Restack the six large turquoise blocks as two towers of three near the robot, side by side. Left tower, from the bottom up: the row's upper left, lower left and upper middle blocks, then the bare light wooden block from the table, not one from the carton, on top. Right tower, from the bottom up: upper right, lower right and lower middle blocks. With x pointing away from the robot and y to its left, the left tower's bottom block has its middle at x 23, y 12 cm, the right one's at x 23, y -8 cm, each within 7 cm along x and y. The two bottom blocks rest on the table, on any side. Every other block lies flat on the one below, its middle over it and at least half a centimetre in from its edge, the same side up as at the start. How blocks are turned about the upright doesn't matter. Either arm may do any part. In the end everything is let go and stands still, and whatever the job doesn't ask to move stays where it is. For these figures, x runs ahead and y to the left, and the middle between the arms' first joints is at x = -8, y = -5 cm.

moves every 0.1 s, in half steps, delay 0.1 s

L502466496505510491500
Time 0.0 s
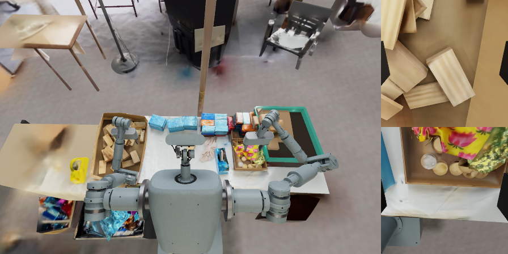C561 R592809384500600497600500503088e656767340 L386829406502600504600498499088e381809341

R504502498 L505430494510522481500
R504502496 L504420496513524477500
L506420499515522478500
L504418498514522480500
L504418496512524479500
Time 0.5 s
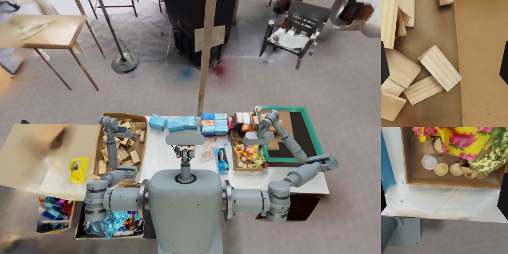C561 R592809384500600497600500503088e656767340 L388811404522597512596481478088e381806345

L502452502508512487500
L499486506
hold
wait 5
L496502500e494502495
L486508500502502500500e479506488
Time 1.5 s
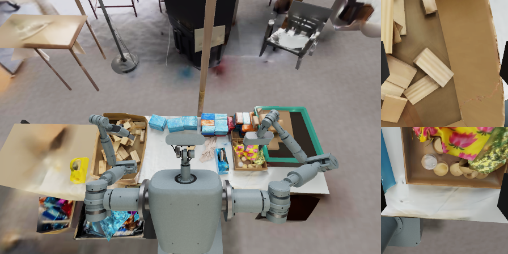C561 R592809384500600497600500503088e656767340 L388805404528595513593476471088e379803348

L473516503504502500500e459510475
L460522501506502501500e440510465
L448524500506504503500e421510453
L438526497508504501500e404504441
L432522494510506501500e393498429
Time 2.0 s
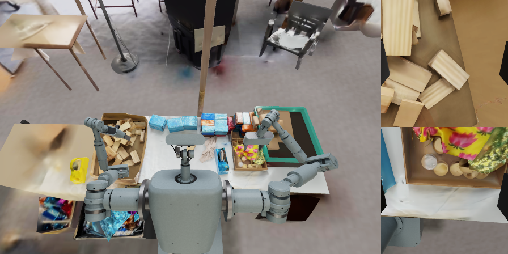C561 R592809384500600497600500503088e656767340 L378810405529594519592478467088e363804338

L429518488508506501500e382484422
L435510485508508499500e377470415
L436502481508510499500e374452409
L442490479508510499500e374432409
L454478479508512499500e379414414
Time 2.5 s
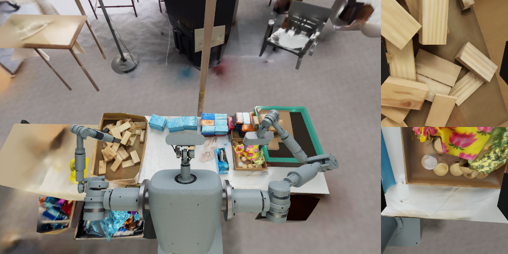C561 R592809384500600497600500503088e656767340 L362810402533591526588480457088e332793317

L470466480508512497500e388396421
L484460478505512494500e399380430
L502452484505514493500e412364446
L519448490503512492500e426354463
L535448494501512492500e442348483
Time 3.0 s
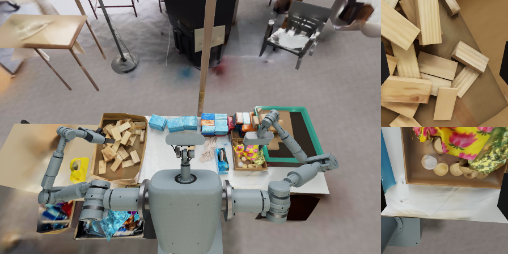C561 R592809384500600497600500503088e656767340 L362797399544586527580477444088e306762301

L550448500501512492500e458348499
L562454503499510490500e474352515
L572460506497508490500e489362529
L580468507495506489500e501374542
L579474509495506491500e510384550
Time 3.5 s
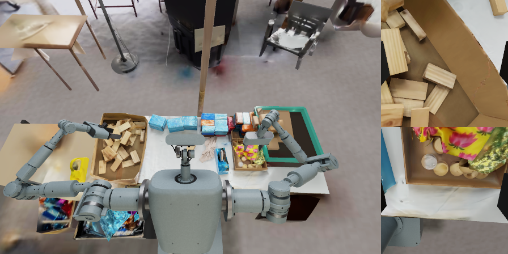C561 R592809384500600497600500503088e656767340 L381784401556579524572468438088e299725305

L579484509495504491500e518400554
L570490508495504493500e522416553
L564492507494504495500e525434549
L554498504494500495500e521452541
L538502504e517466528
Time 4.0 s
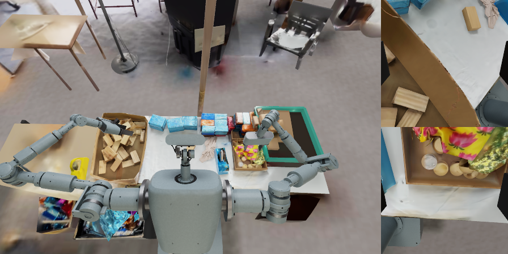C561 R592809384500600497600500503088e656767340 L399780404562576519567460438088e303705316

L520502502498500498500e510480517
L508500501e503494506
hold
hold
hold
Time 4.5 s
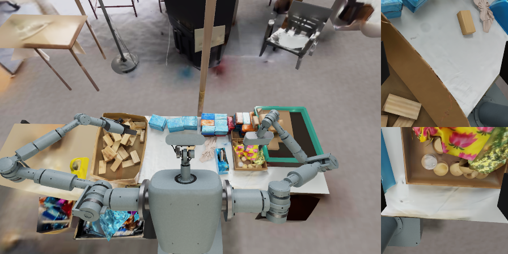C561 R592809384500600497600500503088e656767340 L402780404563575518567459438088e306701320

hold
L493504505502502504500e502498504
L475512521505506513500e508488515
L455520543509510523500e518476532
L438526565512514534500e531470550
L430528585513522542500e542468569
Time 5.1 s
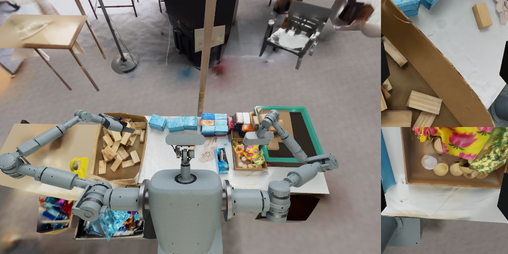C561 R592809384500600497600500503088e656767340 L393784413551584520568475431088e310697327

L432528599515530548500e554472589
L443524614516534552500e567480600
L466524621514538552500e582496614
L496526624510544550500e595516622
L530532622507548545500e604538625
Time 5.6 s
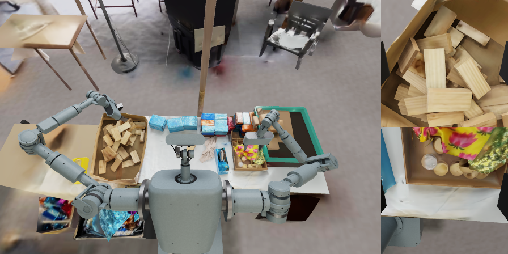C561 R592809384500600497600500503088e656767340 L380790445514597522542514410088e329696353

L563538618507546541500e613560618
L590556597502544534500e620580608
L614568576497544528500e626596595
L619586550494540521500e626608577
L622600522488534515500e618616556
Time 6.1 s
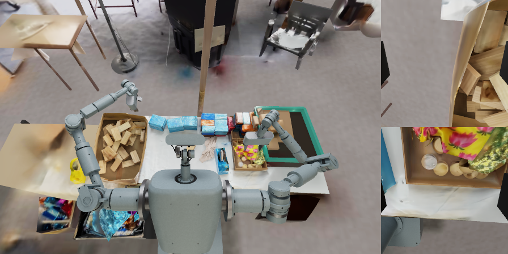C561 R592809384500600497600500503088e656767340 L402805469492597522495522403088e359715379

L617606495485530510500e614614537
L607604478485526506500e600606520
L589602462483520504500e588596508
L575582460484514502500e576576501
L552562466488510503500e557554496
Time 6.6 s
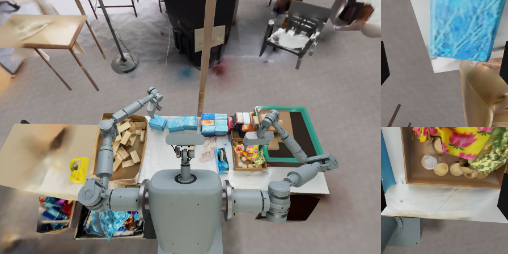C561 R592809384500600497600500503088e656767340 L427830464488599510473507404088e383739386

L531540477494506501500e531532495
L511514491e510512499
L502504496
hold
hold
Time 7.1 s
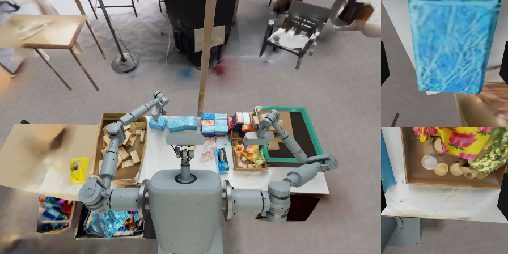C561 R592809384500600497600500503088e656767340 L431835461488599508470504405088e389746385

hold
L496510500
L492522499
L490526497
L489526495498502500500
L491526495
L490526497
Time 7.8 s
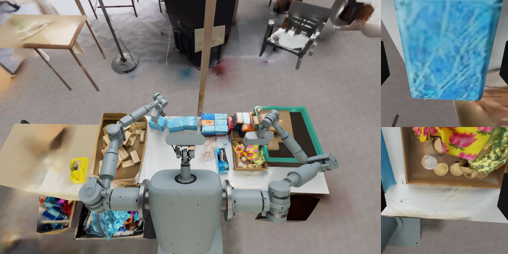C561 R592809384500600497600500503088e656767340 L429841460488599507469503405088e389748384

L492526499
L496528502
L498528500
L498528500
L496528502
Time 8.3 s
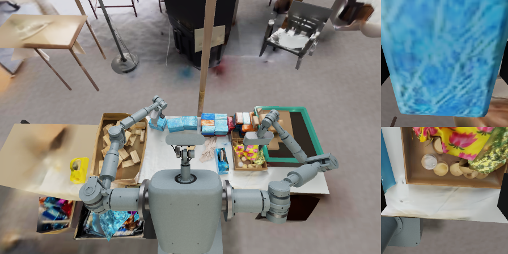C561 R592809384500600497600500503088e656767340 L427848460488599507470503405088e389752384

L496528500
L498526500
L500514500500500500495
L500502500500500500495
L500500500498500500491
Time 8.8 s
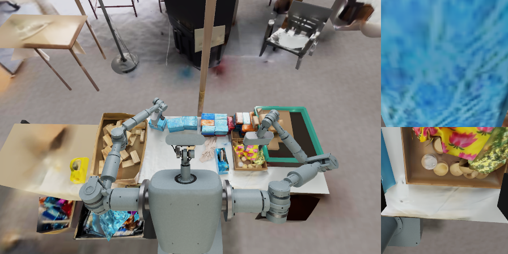C561 R592809384500600497600500503088e656767340 L426853461488599507470503405084e391754383

L500500500500500500491
L500500500500500500491
L502500498500500500491
L500500500500500500495
L500500500500502500495
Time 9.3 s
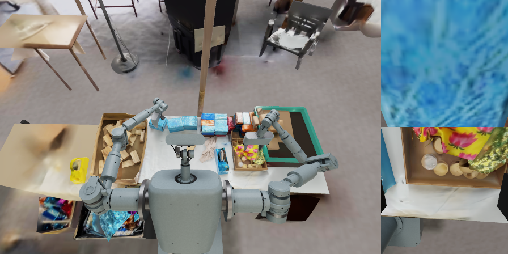C561 R592809384500600497600500503088e656767340 L427853461488599507469503405078e391753383

L500464500500500500495
L500426500500500500505
L522424501
L542434499
L556440470
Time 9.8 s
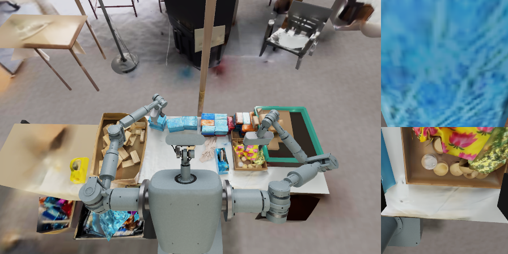C561 R592809384500600497600500503088e656767340 L431839460488599507469503405078e388747385

L567440443
L564440437
L566440435
L538466464
L509492495
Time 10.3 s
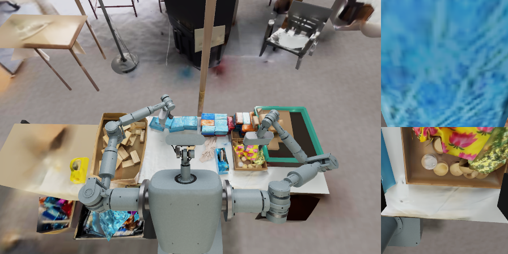C561 R592809384500600497600500503088e656767340 L447824445489599507469503405078e388742386

hold
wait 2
L501506492e498506500
L501526470498498502500e494520495
L501550442495494506500e491538491
L502570414495492507500e487558486
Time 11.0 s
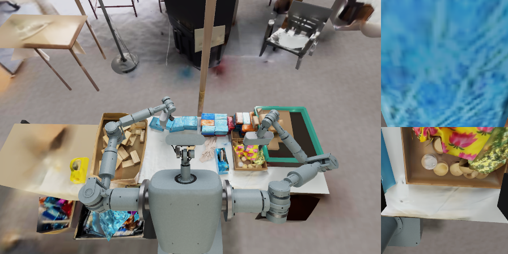C561 R592809384500600497600500503088e656767340 L447830439486599506471502404078e386746384

L502582392495492507500e482572480
L505588372495490507500e479582473
L508582358499490506500e478586465
L511572354502488502500e475588459
L509562352500486498500e475588453
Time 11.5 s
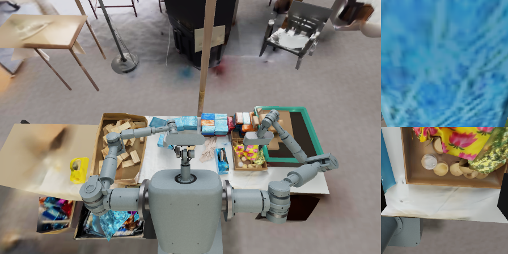C561 R592809384500600497600500503088e656767340 L448850406480598503482500402078e381766377

L511546354500486496500e475582451
L511532366503486494500e477574451
L511520383503488490500e479562453
L507512404501488490500e481550458
L506504428501490494500e488536468
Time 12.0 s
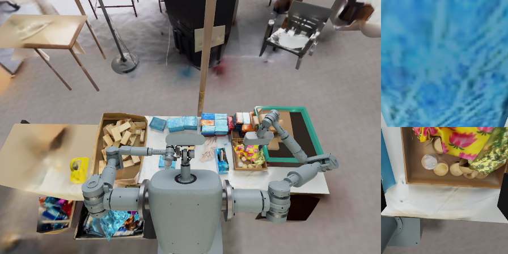C561 R592809384500600497600500503088e656767340 L451857373485599503496503400078e376783366

L505502460500494496500e496520481
L502502484e497508492
hold
hold
hold
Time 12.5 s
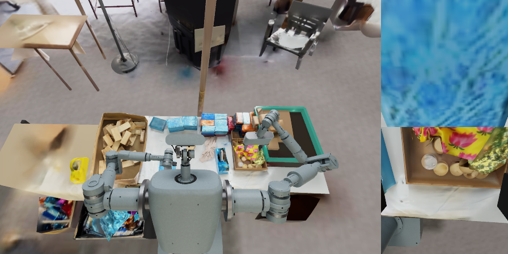C561 R592809384500600497600500503088e656767340 L451858368487599503499503400078e375787362

hold
L500512500
L500524500
L498516498
L498510498
L500512500
L500506500502500502514
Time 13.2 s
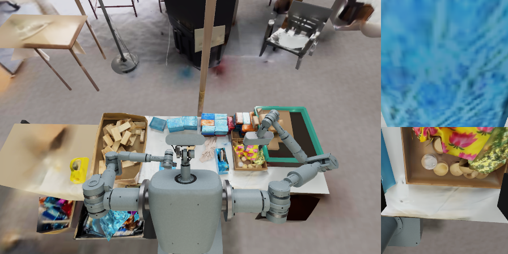C561 R592809384500600497600500503088e656767340 L451861368487599503499503400078e375788362

L498500500502500502511
L500500500
hold
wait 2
L506454499
L513408495
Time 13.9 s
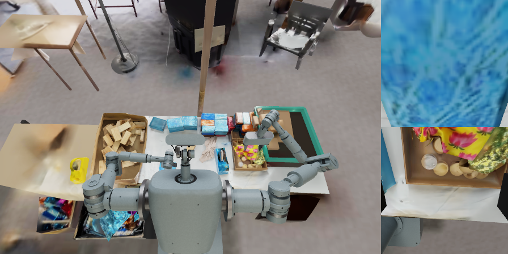C561 R592809384500600497600500503088e656767340 L450858367485599503499503400088e375787363

L506412521
L495434546
L486440569
L480440588e485460524
L477440594e487458525
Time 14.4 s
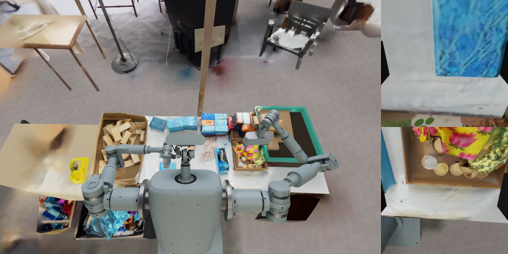C561 R592809384500600497600500503088e656767340 L449839381486599504498504400088e376778369

L479440594
L488466553
L498492514
hold
hold
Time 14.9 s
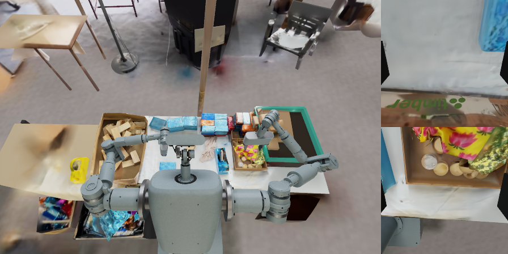C561 R592809384500600497600500503088e656767340 L446831393486599505499505400088e374771373

hold
L502502504e500498500
L502506520498504500500e504494504
L503514541494508499500e507490507
L503520559494508501500e513484512
L499522574496510502500e518480514
L496524588496512500500e518476516
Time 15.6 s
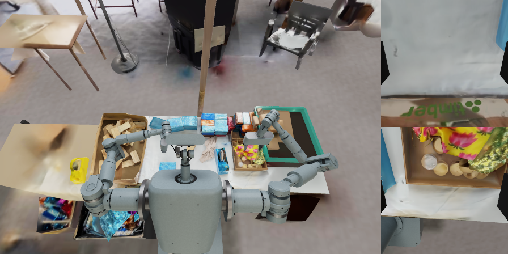C561 R592809384500600497600500503088e656767340 L446836405486599501491500400088e377768375

L488524601496512500500e522472517
L481520613498512500500e524470517
L473516616500514498500e524470517
L465510615502514498500e524470515
L459504610504510500500e524470515
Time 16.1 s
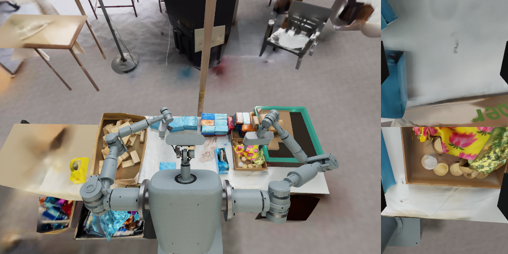C561 R592809384500600497600500503088e656767340 L440841438488599502476499403088e383761380

L454498603504510500500e525472513
L455494591506510499500e519476510
L457492576506506501500e515480508
L468492555504504500500e513484506
L482494532e508490503
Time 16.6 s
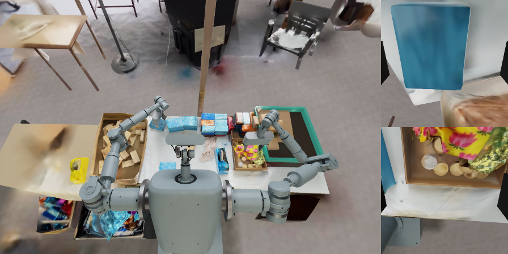C561 R592809384500600497600500503088e656767340 L430840457488599507470503405088e387756382

L493496509e502496502
hold
hold
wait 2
L498512502500502500500
L498524504
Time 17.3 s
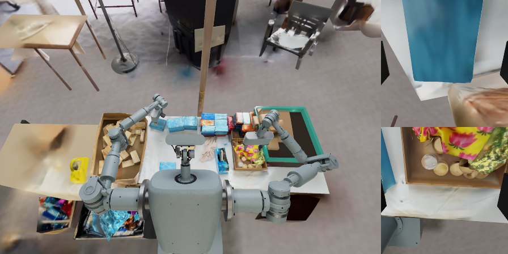C561 R592809384500600497600500503088e656767340 L429841459488599507469503405088e388755382

L498528504
L496528502
L496522502
L498522502500502502500
L498526502
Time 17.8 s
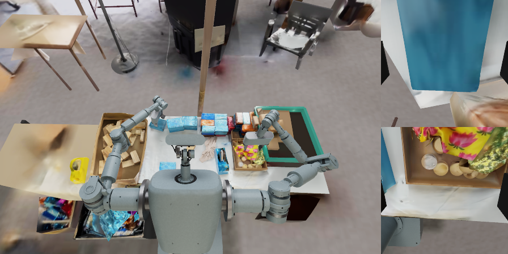C561 R592809384500600497600500503088e656767340 L428848460488599507468503405088e391758382

L496528502
L496528502
L498524502
L498524502
L498526502
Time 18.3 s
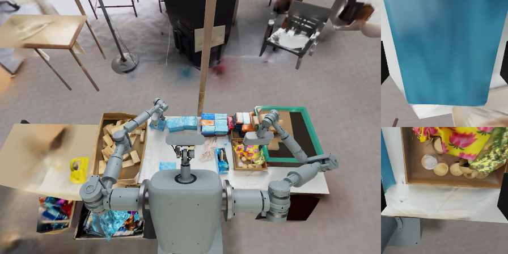C561 R592809384500600497600500503088e656767340 L427854461488599508468503405088e394760381

L498528500
L498528500
L496528500
L496528502
L498524502
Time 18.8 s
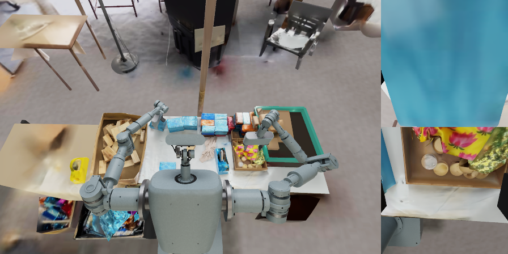C561 R592809384500600497600500503088e656767340 L426861462487599508468503405088e397763380

L498512500502500500495e500506498
L500504498502500500495e490504499
L502502498500500500491
L500500500500500500491
L500500500500500500491
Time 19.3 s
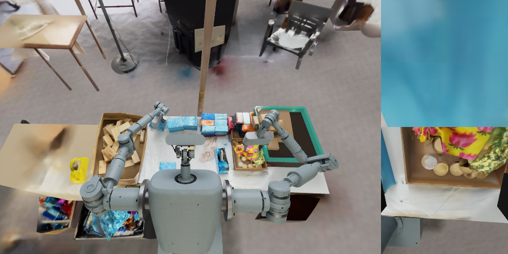C561 R592809384500600497600500503088e656767340 L426863461487599508468504405079e398764379

L500500500500500500491
L502500498500500500495
L500500500500500500495
L500458500500500500495
L500414500498500500505
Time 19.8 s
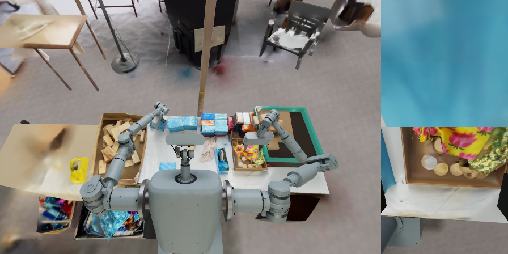C561 R592809384500600497600500503088e656767340 L427861460488599508468503405078e397762380

L500400504
L497400506
L522418503
L544434501
L558438470
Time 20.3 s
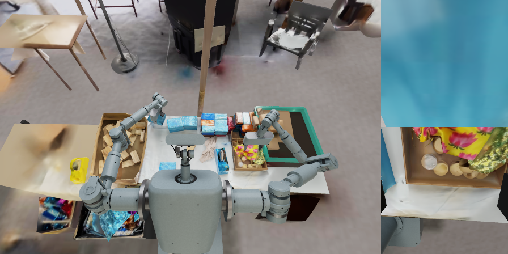C561 R592809384500600497600500503088e656767340 L432836460488599507468503405078e390753383

L565438443
L536466464
L509492493
hold
hold
